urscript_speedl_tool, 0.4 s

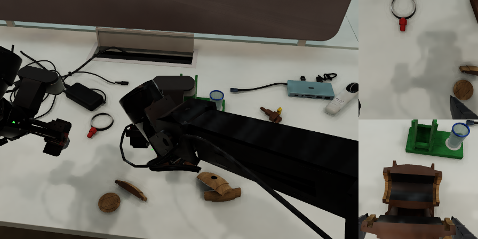R -8 488 427, 5 70 71, 100 -2 -5, 80. L -255 460 388, 17 88 44, 94 -1 -35, 87. Camera 611, 0 73 69, 100 0 0

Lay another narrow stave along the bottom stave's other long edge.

speedl(in_tool([0.002, 0.002, 0.008, 0.00, 0.00, 0.02]), a=5) # right
rq_move(59) # right
speedl(in_tool([0.000, 0.000, 0.000, 0.00, 0.00, 0.00]), a=5) # left
rq_move(0) # left
